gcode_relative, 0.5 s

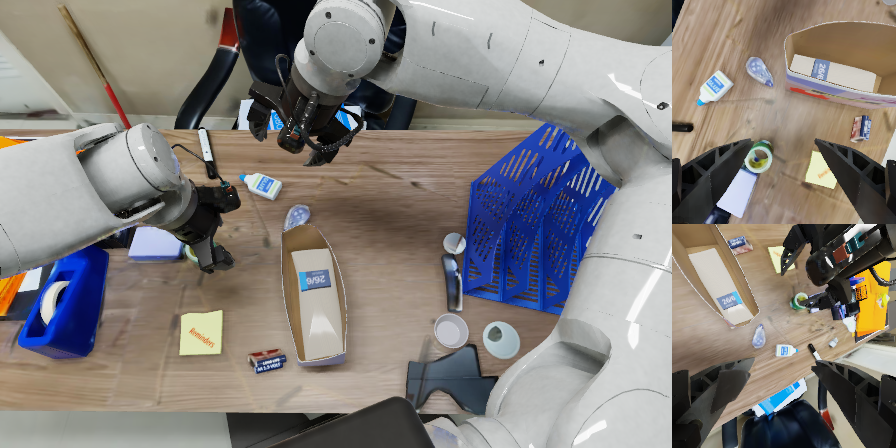R 464 -78 267, 16 35 -92, 58 72 38, 75. L 403 68 142, 1 -20 -98, -100 -2 0, 74. Camera 90 -23 770, 40 -15 -90, -34 -94 0

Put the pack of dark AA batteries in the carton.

T1 G91 G1 X-103.1 Y58.8 Z-39.0 A-8.6 B4.6 C-26.8 S63.7
T2 G91 G1 X45.1 Y73.5 Z-16.4 A-3.3 B-0.3 C7.1 S78.0
